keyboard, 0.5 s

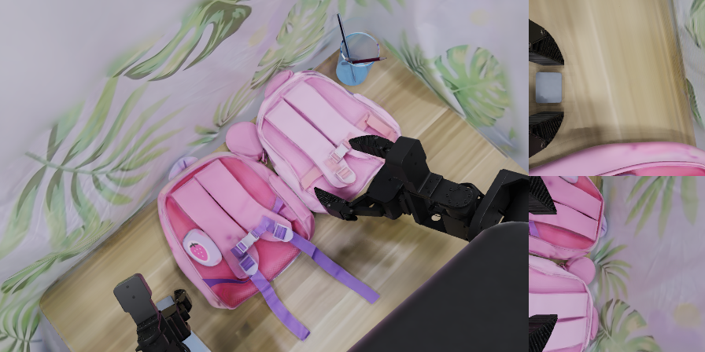R 118 763 252, -68 55 48, 59 2 81, 105. L -208 971 12, -20 91 35, 86 -1 51, 54. Camera 987, 0 96 29, 100 0 0

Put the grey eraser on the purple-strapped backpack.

L> r2 x54
